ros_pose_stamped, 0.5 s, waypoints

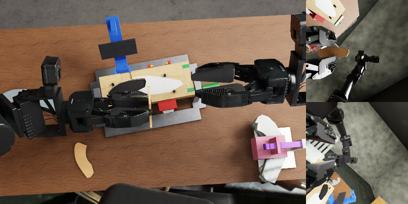R 331 -93 577, 0 100 1, 70 0 -71, 48. L 312 6 480, 1 -100 0, -69 0 73, 29. Camera 163 0 1266, 20 -1 -98, -6 -100 0
right_pose: {position: {x: 0.3306, y: -0.0932, z: 0.5767}, orientation: {x: -0.652, y: -0.268, z: -0.270, w: 0.656}}
right_gripper: {position: 0.0478}
left_pose: {position: {x: 0.3122, y: 0.0061, z: 0.4804}, orientation: {x: 0.657, y: -0.259, z: 0.264, w: 0.657}}
left_gripper: {position: 0.0287}

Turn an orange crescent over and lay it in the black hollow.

right_pose: {position: {x: 0.3303, y: -0.0929, z: 0.5773}, orientation: {x: -0.652, y: -0.268, z: -0.270, w: 0.656}}
right_gripper: {position: 0.0489}
left_pose: {position: {x: 0.3526, y: 0.0291, z: 0.5424}, orientation: {x: 0.656, y: -0.260, z: 0.266, w: 0.657}}
left_gripper: {position: 0.0203}
